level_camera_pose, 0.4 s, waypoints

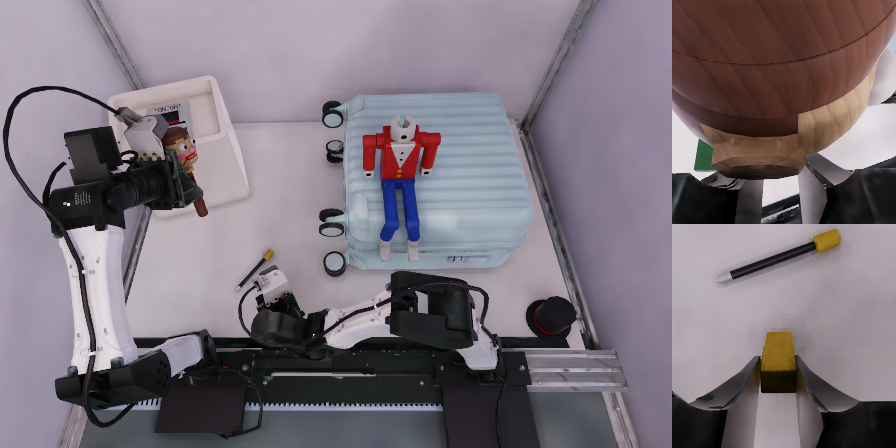R -183 910 344, -49 42 76, 84 2 53, 23. L -302 623 461, 34 60 72, 94 -27 -21, 20. Camera 971, -3 85 52, 100 4 0
R454727336451542576584502553023 L425656365534560572594473479020

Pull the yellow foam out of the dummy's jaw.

R455732337453541578586500551000 L425656365534560573594473479000
